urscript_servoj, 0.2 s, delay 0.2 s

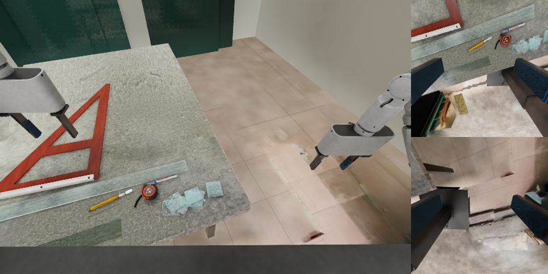R joints -49 57 79 -101 47 131 21, 417 -414 257, 3 3 -100, 1 -100 -3, 94. L joints -156 -65 129 -105 -73 131 -62, 420 409 423, 2 -1 -100, -1 -100 1, 94. Torso joints 311. Base. Head 0 48. Camera 58 0 814, 66 0 -75, -1 -100 0
servoj([-0.8475, 1.0005, 1.3828, -1.7674, 0.8178, 2.2879, 0.3641]) # right
rq_move(0) # right
servoj([-2.7193, -1.1344, 2.2525, -1.8346, -1.2743, 2.2943, -1.0858]) # left
rq_move(0) # left
set_torso([0.311])
set_base([0.000, 0.000, 0.0000])
set_head([0.0000, 0.8458])

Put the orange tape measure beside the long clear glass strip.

set_base([0.005, -0.015, -0.0400])
